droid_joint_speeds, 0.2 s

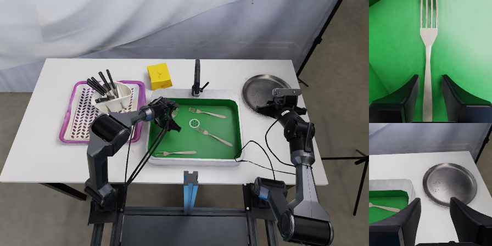R joints -4 52 -42 9 33 -11, 283 -338 266, 80 -6 -60, -8 -100 1, 39. L joints -39 114 -66 6 37 -8, 325 80 22, 20 -4 -98, -52 -85 -7, 32. Camera -170 3 974, 47 -1 -88, -2 -100 0

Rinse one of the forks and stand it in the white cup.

[0.00, 0.00, 0.00, 0.00, 0.00, 0.00, 0.60, 0.00, 0.00, -0.02, -0.02, -0.01, 0.03, 0.72]
